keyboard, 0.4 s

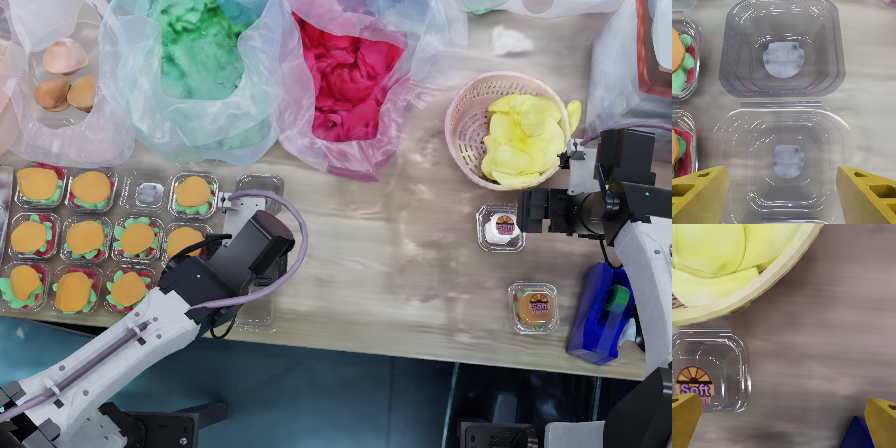R 347 856 236, 1 97 25, 100 0 -4, 93. L -130 868 190, 2 87 48, 100 0 -6, 62. Camera 953, 0 97 25, 100 0 0

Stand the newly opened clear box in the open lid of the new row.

R> a37 f7 w1 i2 L> d4 f25 s4 k2 x4
